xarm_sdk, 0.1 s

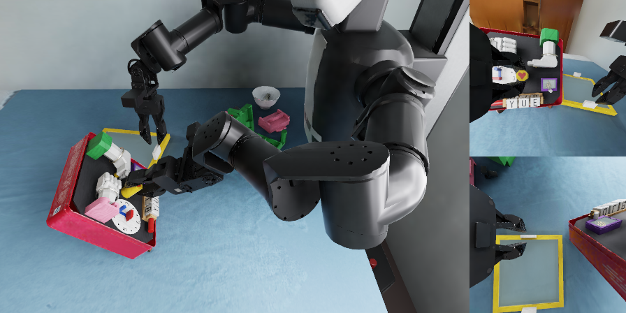R 581 -65 76, 3 18 -98, 99 -15 0, 27. L 568 212 157, 83 -19 -53, -55 -10 -83, 28. Camera 315 703 724, -1 -73 -68, -100 1 0
right.set_servo_cartesian([581.4, -65.3, 75.5, 179.9, -10.6, 81.4])
right.set_gripper_position(253)
left.set_servo_cartesian([568.4, 212.4, 157.1, -122.5, -10.7, -96.3])
left.set_gripper_position(256)

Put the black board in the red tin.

right.set_servo_cartesian([581.4, -65.6, 75.6, 180.0, -10.6, 81.4])
right.set_gripper_position(258)
left.set_servo_cartesian([572.5, 211.8, 154.1, -122.6, -10.7, -96.4])
left.set_gripper_position(0)
